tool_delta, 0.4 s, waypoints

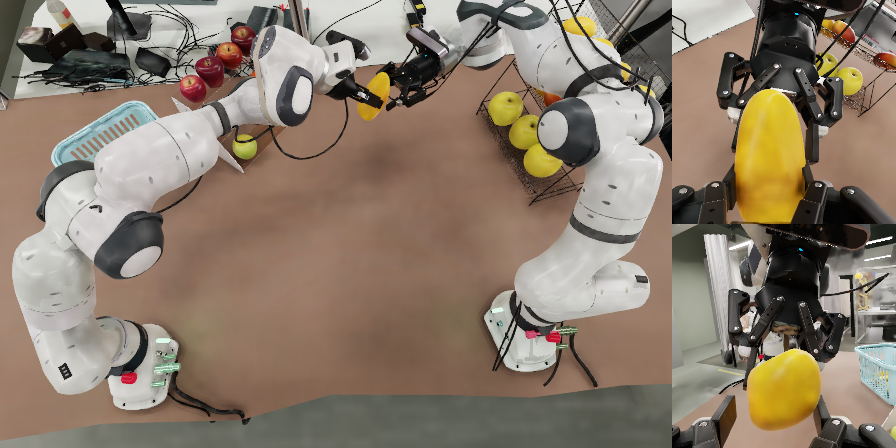R 99 789 695, -80 7 -60, -60 8 80, 68. L 76 778 681, 63 73 25, 63 -30 -72, 54. Camera 1158, -2 92 40, 100 2 0

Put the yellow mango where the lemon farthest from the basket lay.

R498500499499500500511 L499501502500500500460
